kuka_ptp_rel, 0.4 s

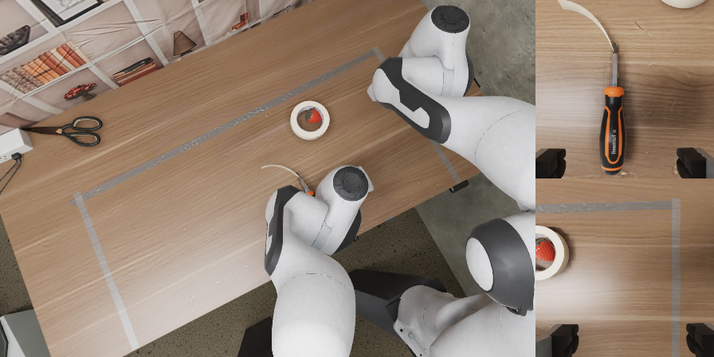R joints 5 16 -25 -119 9 134 21, 551 -434 206, 0 -1 -100, 0 -100 1, 76. L joints -35 19 -10 -129 9 149 -8, 385 -141 123, 3 -1 -100, 1 -100 1, 76. Camera 324 65 1110, 18 -10 -98, -46 -89 0

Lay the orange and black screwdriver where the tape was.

R: GRIP(78.0)
L: PTP_REL {A1 -0.17, A2 0.20, A3 0.19, A4 -0.06, A5 0.35, A6 0.40, A7 -0.09}
L: GRIP(77.6)
